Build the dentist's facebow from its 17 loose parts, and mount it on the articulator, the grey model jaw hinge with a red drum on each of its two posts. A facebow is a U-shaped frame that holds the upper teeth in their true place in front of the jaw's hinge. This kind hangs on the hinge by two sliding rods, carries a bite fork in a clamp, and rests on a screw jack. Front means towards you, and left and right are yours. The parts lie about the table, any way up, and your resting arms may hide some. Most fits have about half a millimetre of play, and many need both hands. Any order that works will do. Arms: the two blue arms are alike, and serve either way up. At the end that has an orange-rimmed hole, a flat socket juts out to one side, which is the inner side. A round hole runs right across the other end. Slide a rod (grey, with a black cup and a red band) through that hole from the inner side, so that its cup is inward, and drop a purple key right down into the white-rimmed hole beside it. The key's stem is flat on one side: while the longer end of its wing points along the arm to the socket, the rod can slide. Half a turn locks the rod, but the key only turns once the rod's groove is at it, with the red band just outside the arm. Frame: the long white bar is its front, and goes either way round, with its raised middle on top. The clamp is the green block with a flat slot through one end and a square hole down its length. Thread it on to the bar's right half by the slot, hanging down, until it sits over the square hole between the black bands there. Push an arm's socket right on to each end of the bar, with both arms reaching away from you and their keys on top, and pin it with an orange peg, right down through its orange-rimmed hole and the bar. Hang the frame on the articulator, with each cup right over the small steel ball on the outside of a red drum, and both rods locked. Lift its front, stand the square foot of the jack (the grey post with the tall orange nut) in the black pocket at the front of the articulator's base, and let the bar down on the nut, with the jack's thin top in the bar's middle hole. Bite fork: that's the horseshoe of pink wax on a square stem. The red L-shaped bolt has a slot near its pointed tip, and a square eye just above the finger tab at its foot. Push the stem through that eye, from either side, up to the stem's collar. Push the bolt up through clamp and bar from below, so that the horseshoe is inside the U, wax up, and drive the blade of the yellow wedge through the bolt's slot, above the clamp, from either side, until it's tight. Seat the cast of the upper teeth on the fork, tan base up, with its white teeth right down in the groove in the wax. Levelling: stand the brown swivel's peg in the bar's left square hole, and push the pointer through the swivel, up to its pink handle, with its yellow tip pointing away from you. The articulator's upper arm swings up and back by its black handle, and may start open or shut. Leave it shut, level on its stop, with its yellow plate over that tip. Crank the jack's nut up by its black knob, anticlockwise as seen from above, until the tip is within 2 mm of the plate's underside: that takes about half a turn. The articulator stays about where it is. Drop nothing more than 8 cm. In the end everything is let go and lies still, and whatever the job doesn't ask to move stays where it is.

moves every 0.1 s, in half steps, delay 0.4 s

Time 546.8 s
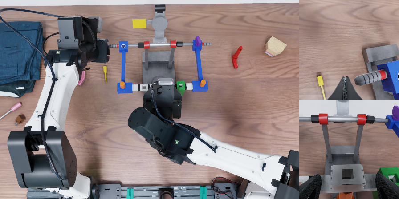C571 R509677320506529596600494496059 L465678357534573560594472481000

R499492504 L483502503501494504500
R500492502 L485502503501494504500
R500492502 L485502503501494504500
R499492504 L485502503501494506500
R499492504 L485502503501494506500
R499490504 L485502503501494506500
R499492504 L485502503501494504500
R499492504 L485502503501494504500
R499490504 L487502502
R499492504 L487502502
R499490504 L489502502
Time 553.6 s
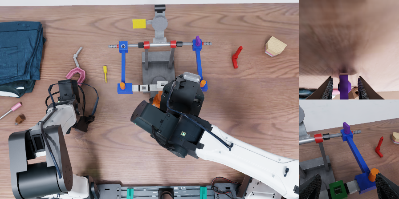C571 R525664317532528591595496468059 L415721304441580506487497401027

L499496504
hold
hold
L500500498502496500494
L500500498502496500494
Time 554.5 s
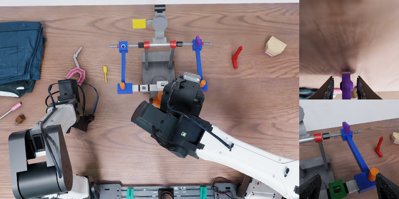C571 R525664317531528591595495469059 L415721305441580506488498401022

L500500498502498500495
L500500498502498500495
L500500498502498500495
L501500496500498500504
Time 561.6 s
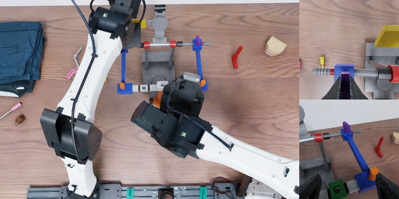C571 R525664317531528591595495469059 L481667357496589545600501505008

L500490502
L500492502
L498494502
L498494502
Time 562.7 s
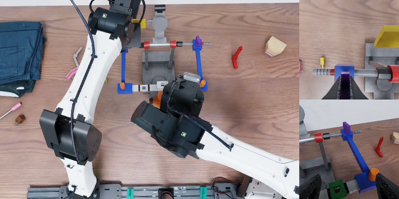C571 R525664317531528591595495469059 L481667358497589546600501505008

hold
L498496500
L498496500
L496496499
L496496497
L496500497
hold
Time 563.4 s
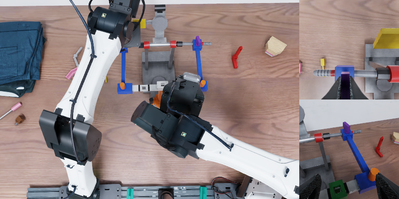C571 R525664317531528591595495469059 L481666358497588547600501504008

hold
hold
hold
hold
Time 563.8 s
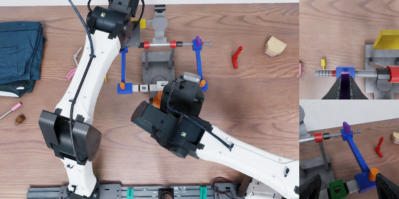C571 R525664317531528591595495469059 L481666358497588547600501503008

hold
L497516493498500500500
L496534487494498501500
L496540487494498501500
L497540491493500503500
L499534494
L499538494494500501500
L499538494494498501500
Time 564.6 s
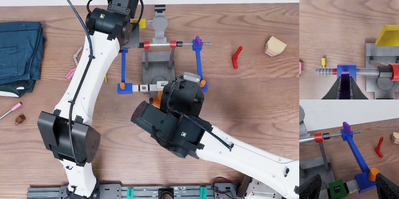C571 R525664317531528591595495469059 L480667357497589546600501503008

L499538494491498503500
L500524500496500501500
L503512507498500500500
L503512505
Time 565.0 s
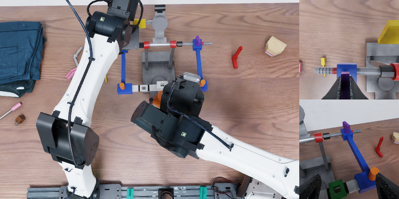C571 R525664317531528591595495469059 L480668357498588547600501503008

L503512507
L501514504
L501514504
L501514504
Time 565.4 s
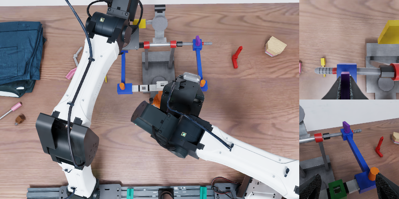C571 R525664317531528591595496469059 L480667357498588547600500503008

L501514504
L501514504
L501514504
L501514504
L501514504
L501514504
L501514504
L501514504
L508530503491498504500
L516544503486496508500
L510530492491496506500
L499504484499496504500
L490524488495498505500
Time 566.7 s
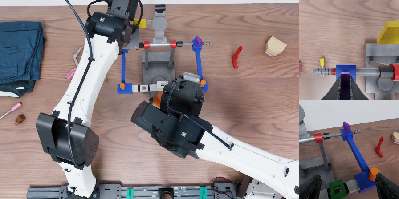C571 R525664317531528591595496469059 L481668357498588547600500503008

L481546494488498508500
L487534502492498509500
L495522507495500507500
L503516494497500506500
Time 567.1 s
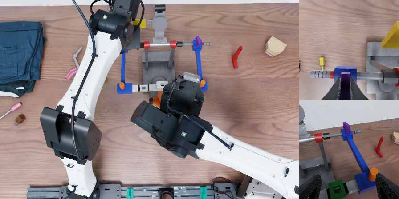C571 R525664317531528591595496469059 L481671358497589545600501504008

L509510481497500504500
L499512482497496504500
L484512487497494504500
L484512487497494504500
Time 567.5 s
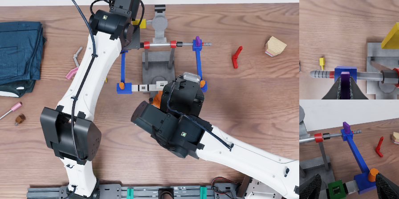C571 R525664317531528591595496469059 L481671358497589545600502504008

L490512486497496504500
L496500491500500502500
L501488494502502500500
L501488494
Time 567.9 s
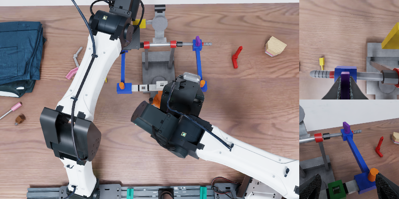C571 R525664317531528591595496469059 L481671358497589545600501505008

L501488494
L501490496
L501490494
L501488494
L501490494
L501490494
L501488494
L501490494
L501490494
L501490494
L501490494
L501490494
L499510492500502502500
L496532487496502501500
L497574485483502505500
L497614481470502507500
L497612483470502507500
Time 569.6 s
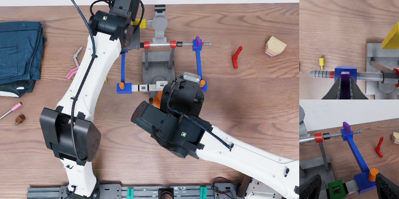C571 R525664317531528591595496469059 L481671358497589545600501505008

L497608481470502507500
L494554491484502507500
L492500501501500506500
L492502501501500506500
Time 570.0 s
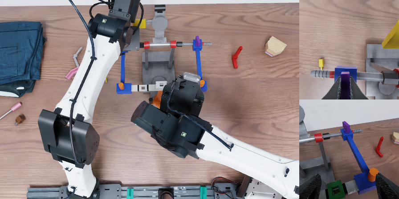C571 R525664317531528591595496469059 L480671358497588547600500505008

L494506499
L498508500497500504500
L502508498498502502500
L502508498
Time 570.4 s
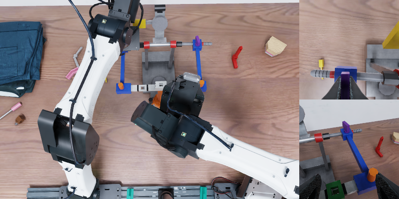C571 R525664317531528591595496469059 L480671358498588547600500505008

L500508498
L500508498
L500508498
L500508498
L500508498
L500508498
L500508498
L500508498
L500508498
L500508498
L500508498
L500508498
L501528496491500503500
L501548496483500503500
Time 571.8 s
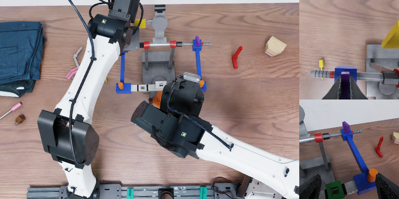C571 R525664317531528591595496469059 L480671358498588547600501504008

L497582483475500506500
L495614473466502508500
L495612473466502506500
L496606475466502506500
L494550489485500505500
L492496501501498504500
L492502499
L492506497
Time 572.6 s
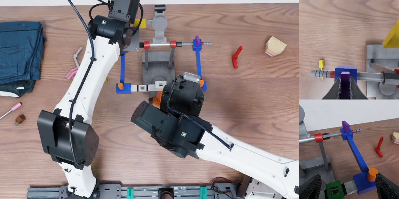C571 R525664317531528591595496469059 L480671358498588548600500504008

L497508495496500501500
L501508496
L501508496
L501508496
L501508496
L499508496
L498508498
L498506498
L498506498
L500506498
L500506498
L498506498
L498506500
L498506500
L498506498
L498506498
L500528498490498500500
L501550496484494501500
L499582486473496503500
L497614473464496506500
L497612473466496506500
L496610475466496506500
L494552489485494503500
L492498501502494502500
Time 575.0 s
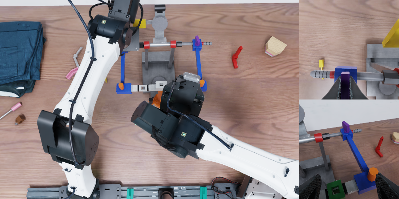C571 R525664317531528591595496469059 L480671358498588547600500504008

L492506499500494502500
L492508499498494502500
L495510495496496501500
L501512494496500501500
L501510496
L499510496
L499512496
L499510496
L499510496
L497510495
L499510496
L499510496
L499512496
L497510495
L497512495
L497512495
L499512496
L500532498489500502500
L500552502483500505500
L499584494475500506500
L499618484468500506500
L499616484468500506500
L499612484468500506500
L495558493485498505500
L493504505502498502500
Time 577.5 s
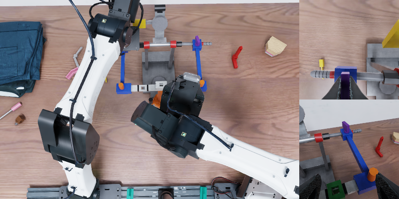C571 R525664317531528591595496469059 L480671358498588547600501504008

L494510501
L494514499
L500514500
L504516499496500499500
L502516498
L500516500
L500516500
L502516498
L502516498
L502516498
L502516498
L502516498
L500516500
L500516500
L502516498
L502516498
L502516498
L501530496489500502500
L501544494485500503500
L505546495484500507500
L511546496486502510500
L501562494482500507500
L494578491477498502500
L491604480467498502500
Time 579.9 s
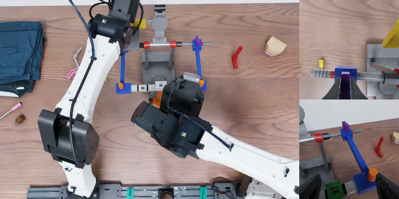C571 R525664317531528591595496469059 L480671358498588547600501504008

L493630470457500502500
L502618476460502505500
L511602484466502508500
L509566483482502507500
L501530484499500506500
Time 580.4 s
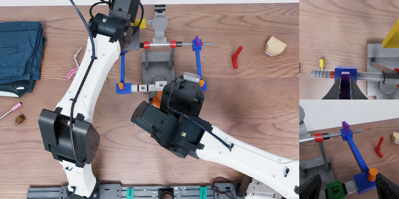C571 R525664317531528591595496469059 L480671358498589546600501504008

L501532482497500506500
L501536482491500506500
L499524492491500503500
L496512499496498499500
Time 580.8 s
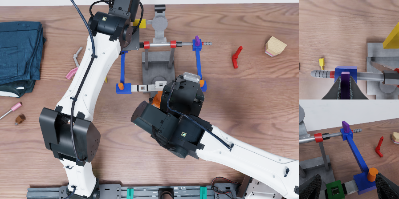C571 R525664317531528591595496469059 L480671358498588547600500504008

L496512499
L498512498
L501514496
L501514496
L501514496
L501514496
L501514496
L501514496
L501514496
L501514496
L499514496
L499514496
L501514496
L500508498498500500500
L500502500500500500500
L500502498500500500514
L500502498500500500512
L500502498500500500507
hold
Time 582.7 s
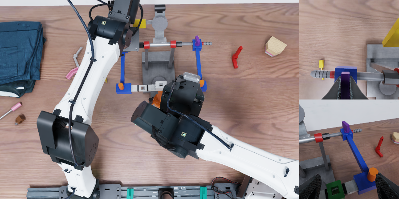C571 R525664317531528591595496469059 L480671358498588548600500504008

L500496500
L500496502
L500496502
L500496502
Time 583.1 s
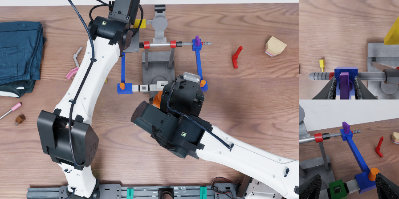C571 R525664317531528591595496469059 L480672357497588547600502502019

L500496500
L500496500
L502496500
L502494502
L502494502
L500494502
L500494502
L502494502
L502494502
L502494502
L502494502
R515466505495500505500 L511476486501496496500
R532434512490502508500 L519460471
R559414531477502514491 L514438470503498496500
R585410550466502518491 L514414480509500496500
R601470559456490517491 L485418495504504499516
R600530563450478517495 L459436505497508504516
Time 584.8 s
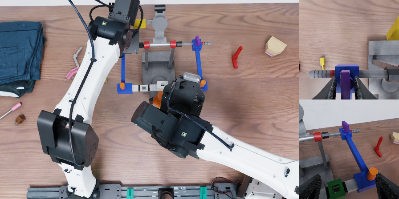C571 R527662317531531590595493469059 L480674355496590543600503503019

R593576561457464515493 L423480500483522505521
R581604557461456511495 L385528496470532509514
R568620551472448507492 L378546488475542506520
R563622548482446509494 L391540486488548500515
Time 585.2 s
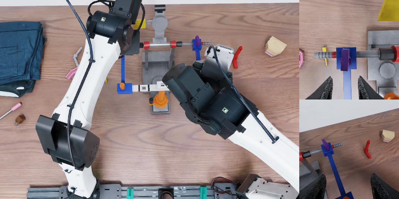C571 R546650327532547582593501463046 L479664351496591540600504501034

R555638542489446506493 L408558481491550494521
R550650539493446503495 L417564477493550493514
R543654534498450500500 L424590480494548489516
R539660529500452498500 L430616481490544486511
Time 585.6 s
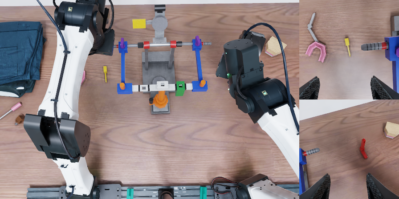C571 R564666338519557580596505474036 L458672349496597526599507489062

R535660522503458496500 L440624481492540486505
R531658518505460495500 L448628485494538487500
R521652508501466496500 L462626483494532487500
R516644501499472496500 L471616483496526487500
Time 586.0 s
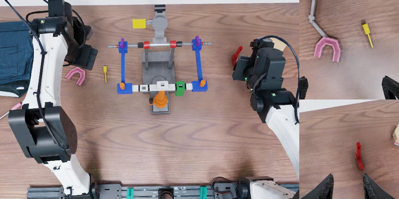C571 R577687347505551586599506490032 L442689346505598518595501470085

R503614494498478498500 L484588487500520490500
R499592492498482500500 L494570491500514490500
R496558489496486501500 L501538496501510492500
R496536489493490503500 L502520498501506492500
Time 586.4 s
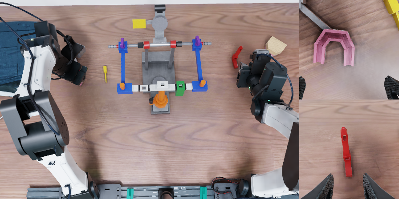C571 R584708352496544589600503503032 L432709343511598514590496458085

R494514499498492502500 L497480516511504496500
R492504509500494500500 L492452531518502499500
R492504509 L492452531518500501500
R497504508 L493454529518500501500
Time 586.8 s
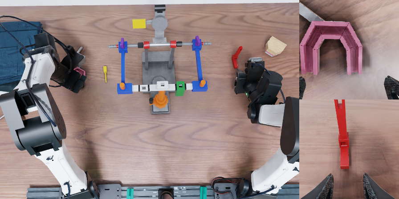C571 R585718352492544589600501509032 L431717342514598513588494453085

R499504508 L493454527516500501500
R499504508 L493456527516500501500
R499504508 L493456527516500501500
R499504508 L493456525516500501500
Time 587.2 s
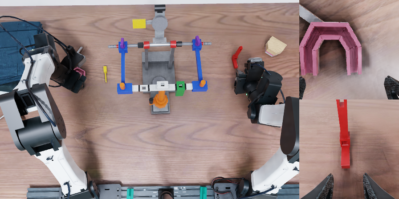C571 R585718352491544589600501509032 L431717342514598514587494452085

R497506506 L493456525516500501500
R497504504 L493456525516500501500
L493456525516500501500
L493456525516500501500
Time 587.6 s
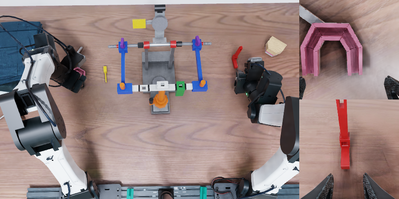C571 R585718352491544589600501509032 L431717342514598514587494452085

L494460523514500501500
L495474515510500500500
L499490508
hold
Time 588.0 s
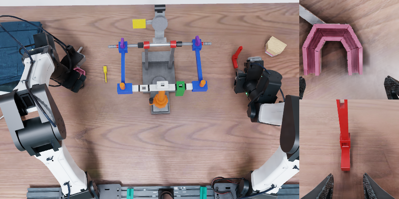C571 R584718353491544589600501510032 L431715343514598517588496452085

hold
hold
R498504514500502502500 L502532502494500497500
R495508528502504502500 L504564503491502494500
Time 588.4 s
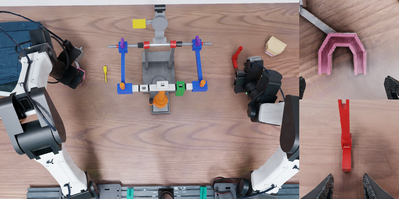C571 R584718353490544589599501511032 L430711345514597521588498452085

R496514536 L511578506489504494500
R491516537 L522588504487506494500
R492510531 L524582488485504495500
R495504528 L525576474483504495500
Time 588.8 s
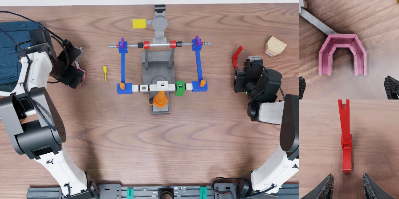C571 R584719355489544589599502511032 L430711347514596523587499452085

R496502520 L526570470481500494500
R497502516 L526572468481498493500
R498500512 L525566472483498495500
R498498510 L525560472483498495500
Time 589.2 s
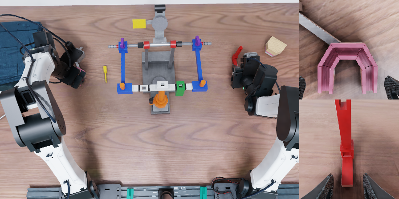C571 R583722359489545589599502512032 L430718349515596522587498451085

R499496506 L523556472483500495500
R497496506 L524554470483500495500
R497498504500502500500 L509524485492500499500
R498500502500502498500 L496496501502500500500
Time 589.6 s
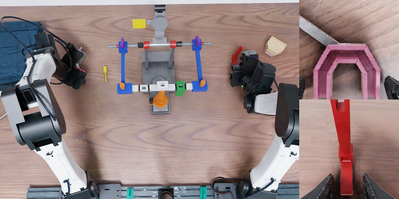C571 R583723361489545589599502511032 L430721349515597521587497451085

L498496502
hold
R496502499
hold
hold
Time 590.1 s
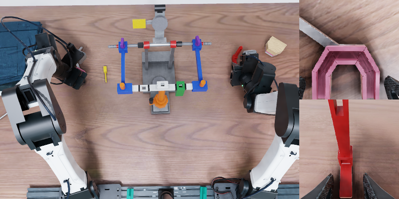C571 R583723362489544589599502511032 L430721349515597521587497451085

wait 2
R500502498500502500468 L502498500500500500460
R500502498500500500468 L500498500500500500460
R500502498500500500488 L500500500500500500460
R500502498500500500488 L500498500500500500460
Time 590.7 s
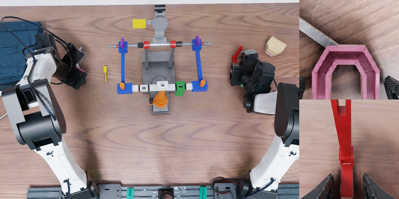C571 R583723362489544589599501511032 L430721349515597521587497451085

R500502498498500500488 L502500500500500500460
hold
hold
hold
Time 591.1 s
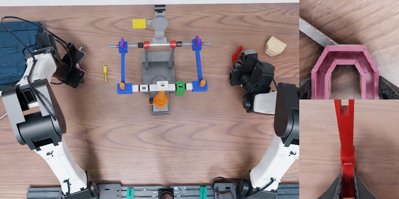C571 R583723362490544589599501511012 L430721349515597521587497451068

hold
R500460502504500501490 L501478496
R501418504508500499490 L501456494498500500490
R513420484506496501490 L496454475494502499490
R526426470510492502490 L491464462494504499490
R532454433506474501490 L484482432496510499490
R537484397502458500490 L477494402496516499490
R505488373504432499490 L498504364494528499490
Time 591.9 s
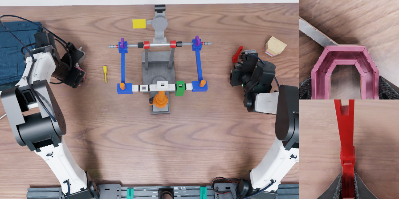C571 R582719361489547588599502511012 L431716347515597520587496451068

R468480364511410498490 L521506351494538497490
R438460383521402498490 L558506350494548497490
R431440406533402496490 L581506354495552495490
R425446419537408499490 L595508359493552495490
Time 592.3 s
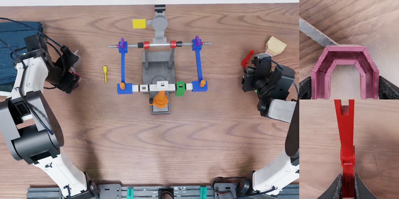C571 R591717347479550584597505522012 L428712335516597518584496446068

R433452433541414499490 L598510363493550495490
R422456437545414500490 L609512371492548497490
R410462437545412500490 L612512374491546496490
R398474433541410499490 L611514382488540500490
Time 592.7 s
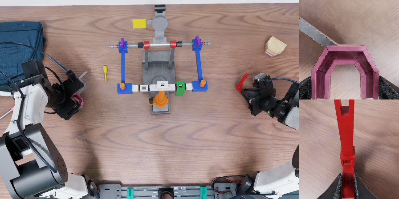C571 R581717325441553561578516561012 L437709312519597515570497429068

R385482428539406497490 L605516389487534502490
R377486437536412500490 L601518402485526503490
R374488445532418504490 L593518411485520505490
R376486466523436506490 L592510439489512504490
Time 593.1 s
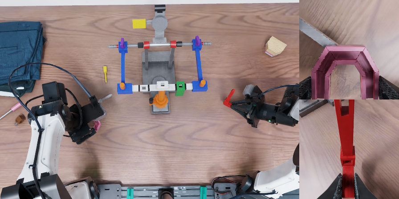C571 R568714311418547531543516589012 L454708293522597511549498413068

R379484482514454511490 L593500460493506503490
R403484499506472509490 L587508469489500506490
R422484506498486510490 L585512481490498508490
R456486508494498509490 L570514494490492508490
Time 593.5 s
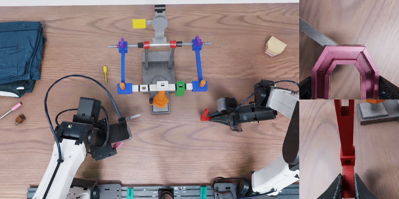C571 R547713301411546494496505600012 L473706281525597507527500404068

R477486506492504509490 L555514500490490510490
R491486506494506509490 L526512503492488509490
R491486506496506509490 L508512503494490509490
R493490505499504508490 L497508504497492506490
